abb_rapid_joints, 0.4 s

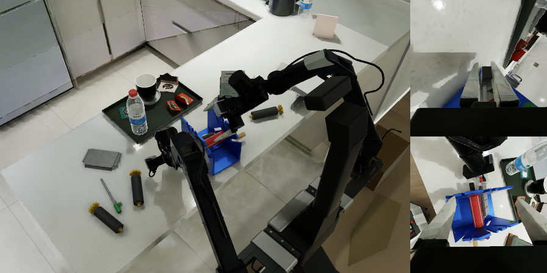R joints 43 119 -87 8 1 -39, 387 33 209, 51 53 -67, 86 -29 43, 98. L joints -21 142 -76 -26 -12 -97, 510 109 32, 60 -46 -66, 70 -10 71, 18. Camera -235 649 1148, 48 -45 -75, -69 -73 0
T_ROB_R: MoveAbsJ [43.0,119.2,-86.6,8.4,0.7,-39.1], vmax, fine, tool0;
T_ROB_R: g_MoveTo 98.1;
T_ROB_L: MoveAbsJ [-20.5,142.1,-76.3,-25.9,-11.9,-96.8], vmax, fine, tool0;
T_ROB_L: g_MoveTo 17.8;

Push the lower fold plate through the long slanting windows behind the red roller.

T_ROB_R: g_MoveTo 99.0;
T_ROB_L: MoveAbsJ [-15.4,145.1,-78.5,-26.8,-29.0,-94.0], vmax, fine, tool0;
T_ROB_L: g_MoveTo 17.3;
